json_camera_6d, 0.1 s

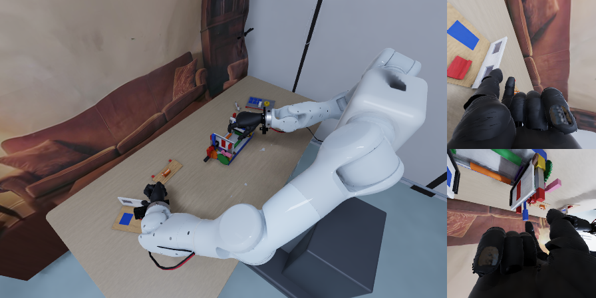R 55 -66 940, -56 80 21, 77 59 -22, 43, tips 1 -124 193, 2 -174 196, -6 -136 119, 4 -135 105, 26 -135 103. L -320 201 824, -69 39 61, 16 -74 66, 23, tips 18 137 190, 19 170 187, -2 143 106, 14 142 90, 40 133 86. Camera 843, 0 -67 -75
{"right": {"position": [0.055, -0.066, 0.940], "rotation": [0.297, -0.038, 0.954, 0.774, 0.595, -0.217], "gripper": 0.043, "thumb": [0.001, -0.124, 0.193], "index": [0.002, -0.174, 0.196], "middle": [-0.006, -0.136, 0.119], "ring": [0.004, -0.135, 0.105], "little": [0.026, -0.135, 0.103]}, "left": {"position": [-0.320, 0.201, 0.824], "rotation": [-0.708, -0.552, -0.442, 0.165, -0.737, 0.656], "gripper": 0.023, "thumb": [0.018, 0.137, 0.190], "index": [0.019, 0.170, 0.187], "middle": [-0.002, 0.143, 0.106], "ring": [0.014, 0.142, 0.090], "little": [0.040, 0.133, 0.086]}}

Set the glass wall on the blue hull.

{"right": {"position": [0.053, -0.084, 0.945], "rotation": [0.339, -0.007, 0.941, 0.782, 0.558, -0.278], "gripper": 0.045, "thumb": [0.001, -0.124, 0.192], "index": [0.002, -0.174, 0.196], "middle": [-0.006, -0.136, 0.119], "ring": [0.004, -0.135, 0.105], "little": [0.026, -0.135, 0.103]}, "left": {"position": [-0.327, 0.203, 0.822], "rotation": [-0.700, -0.545, -0.461, 0.147, -0.742, 0.654], "gripper": 0.021, "thumb": [0.018, 0.137, 0.190], "index": [0.019, 0.170, 0.187], "middle": [-0.002, 0.143, 0.106], "ring": [0.014, 0.142, 0.090], "little": [0.039, 0.133, 0.086]}}
